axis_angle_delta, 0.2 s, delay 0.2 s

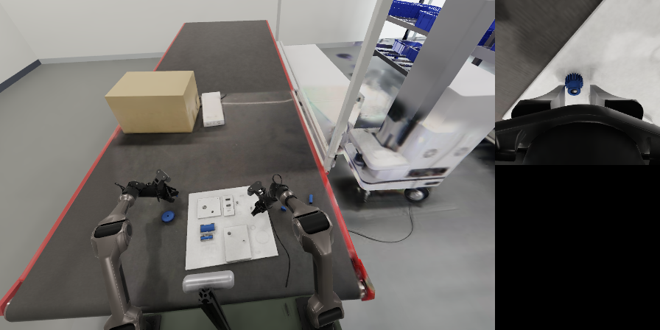R 452 -153 35, 24 26 -94, -70 71 2, 29. L 562 262 59, 46 -52 -72, 74 67 -1, 16. Camera -122 -68 925, 69 -4 -72, -8 -100 -2

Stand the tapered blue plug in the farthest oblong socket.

right position: 0.1 -1.4 2.4; rotation: -0.47 -0.69 0.55 0.7; gripper: 3.6
left position: -0.6 -5.9 0.8; rotation: 0.06 -0.03 1.00 13.1; gripper: 0.0
